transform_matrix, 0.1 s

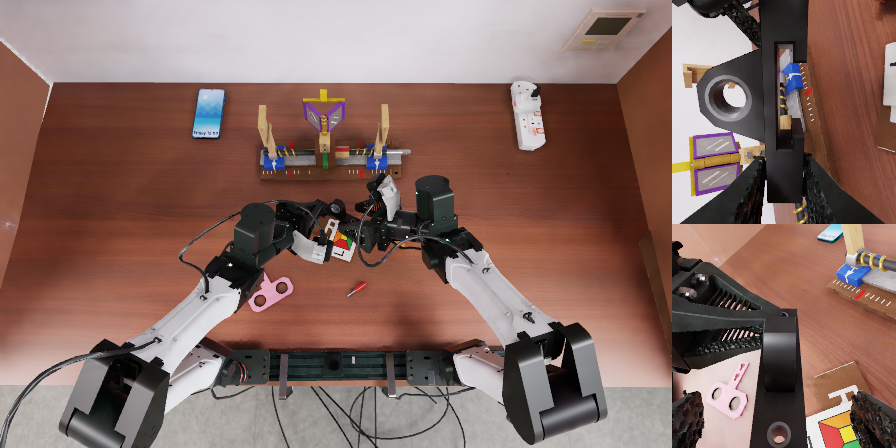R 293 -29 173, 28 87 -41, 76 -46 -46, 73. L 315 48 158, 65 -62 -44, -44 17 -88, 18. Camera 38 5 903, 31 0 -95, 0 -100 0
right matrix: 0.592 0.757 0.276 0.293 0.186 -0.462 0.867 -0.029 0.784 -0.462 -0.414 0.173; gripper: 0.073
left matrix: -0.618 -0.445 0.648 0.315 -0.768 0.165 -0.619 0.048 0.168 -0.880 -0.444 0.158; gripper: 0.018

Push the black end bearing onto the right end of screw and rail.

right matrix: 0.592 0.757 0.276 0.293 0.185 -0.462 0.867 -0.029 0.784 -0.462 -0.414 0.173; gripper: 0.068
left matrix: -0.618 -0.445 0.648 0.315 -0.768 0.166 -0.619 0.048 0.168 -0.880 -0.444 0.158; gripper: 0.000
